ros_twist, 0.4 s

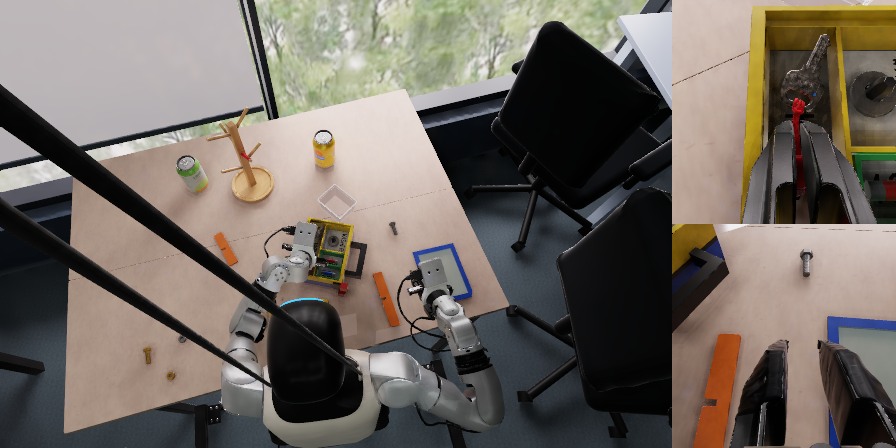R 244 -253 100, 82 18 -54, 21 -98 -1, 18. L 365 -2 62, 68 -22 -70, -30 -95 0, 4. Camera -87 -39 1041, 46 -3 -89, -11 -99 -2

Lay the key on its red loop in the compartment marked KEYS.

right_twist: {linear: {x: 0.002, y: 0.259, z: -0.006}, angular: {x: -0.49, y: -0.23, z: 1.17}}
right_gripper: {position: 0.072}
left_twist: {linear: {x: 0.002, y: 0.003, z: 0.067}, angular: {x: 0.01, y: 0.01, z: 0.01}}
left_gripper: {position: 0.019}
